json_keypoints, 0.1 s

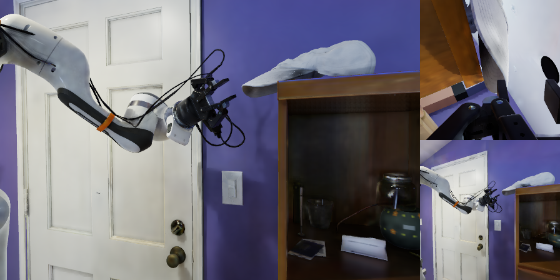R 353 -437 11, -24 -93 28, -23 33 92, 38. Camera -161 -715 -100, 84 54 -2, 54 -84 -1
{"arm": {"points": [381.9, -325.7, -22.7, 359.5, -446.9, -15.9, 346.4, -427.7, 37.1]}}

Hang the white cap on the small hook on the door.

{"arm": {"points": [382.3, -326.4, -24.4, 360.0, -447.7, -17.8, 346.7, -428.3, 35.6]}}
